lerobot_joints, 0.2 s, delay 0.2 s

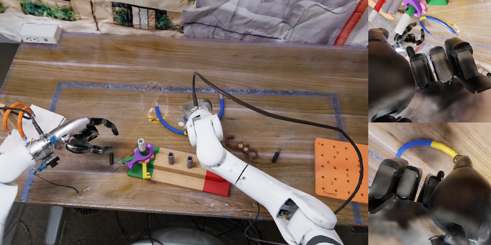R joints -15 -23 -65 -93 -57 -44 52, 605 -6 62, 0 5 -100, -100 1 0, 32, tips -2 -140 244, -2 -183 244, 9 -146 145, 33 -145 138, 48 -147 128. L joints 64 38 -8 -87 -6 -32 -45, 468 215 175, -11 -86 -49, 99 -13 1, 41, tips -40 144 233, -38 195 233, -13 155 133, 7 158 128, 24 168 121. Camera -8 -32 1105, 51 4 -86, 8 -100 0
{"right_j1.pos": -14.6, "right_j2.pos": -23.2, "right_j3.pos": -65.4, "right_j4.pos": -93.1, "right_j5.pos": -56.6, "right_j6.pos": -43.8, "right_j7.pos": 52.4, "right_grip.pos": 34, "right_thumb_x.pos": -1.7, "right_thumb_y.pos": -140.5, "right_thumb_z.pos": 243.9, "right_index_x.pos": -1.5, "right_index_y.pos": -183.1, "right_index_z.pos": 244.4, "right_middle_x.pos": 9.0, "right_middle_y.pos": -145.7, "right_middle_z.pos": 144.6, "right_ring_x.pos": 32.9, "right_ring_y.pos": -145.4, "right_ring_z.pos": 137.7, "right_little_x.pos": 48.2, "right_little_y.pos": -147.3, "right_little_z.pos": 128.2, "left_j1.pos": 64.3, "left_j2.pos": 38.1, "left_j3.pos": -7.9, "left_j4.pos": -87.0, "left_j5.pos": -6.3, "left_j6.pos": -31.9, "left_j7.pos": -45.1, "left_grip.pos": 44, "left_thumb_x.pos": -39.6, "left_thumb_y.pos": 143.9, "left_thumb_z.pos": 233.0, "left_index_x.pos": -38.5, "left_index_y.pos": 194.8, "left_index_z.pos": 232.6, "left_middle_x.pos": -13.0, "left_middle_y.pos": 155.2, "left_middle_z.pos": 133.2, "left_ring_x.pos": 7.2, "left_ring_y.pos": 158.4, "left_ring_z.pos": 128.2, "left_little_x.pos": 23.7, "left_little_y.pos": 168.3, "left_little_z.pos": 120.8}

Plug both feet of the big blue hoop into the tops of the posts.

{"right_j1.pos": -12.9, "right_j2.pos": -20.5, "right_j3.pos": -67.4, "right_j4.pos": -88.9, "right_j5.pos": -57.4, "right_j6.pos": -42.7, "right_j7.pos": 53.0, "right_grip.pos": 37, "right_thumb_x.pos": -1.7, "right_thumb_y.pos": -140.5, "right_thumb_z.pos": 243.9, "right_index_x.pos": -1.4, "right_index_y.pos": -182.7, "right_index_z.pos": 244.3, "right_middle_x.pos": 9.0, "right_middle_y.pos": -145.7, "right_middle_z.pos": 144.6, "right_ring_x.pos": 32.9, "right_ring_y.pos": -145.4, "right_ring_z.pos": 137.7, "right_little_x.pos": 48.2, "right_little_y.pos": -147.3, "right_little_z.pos": 128.2, "left_j1.pos": 64.3, "left_j2.pos": 38.1, "left_j3.pos": -7.9, "left_j4.pos": -87.0, "left_j5.pos": -6.3, "left_j6.pos": -31.9, "left_j7.pos": -45.1, "left_grip.pos": 47, "left_thumb_x.pos": -39.3, "left_thumb_y.pos": 144.7, "left_thumb_z.pos": 232.9, "left_index_x.pos": -38.4, "left_index_y.pos": 194.6, "left_index_z.pos": 232.6, "left_middle_x.pos": -12.9, "left_middle_y.pos": 155.2, "left_middle_z.pos": 133.3, "left_ring_x.pos": 7.2, "left_ring_y.pos": 158.4, "left_ring_z.pos": 128.1, "left_little_x.pos": 23.7, "left_little_y.pos": 168.4, "left_little_z.pos": 120.8}
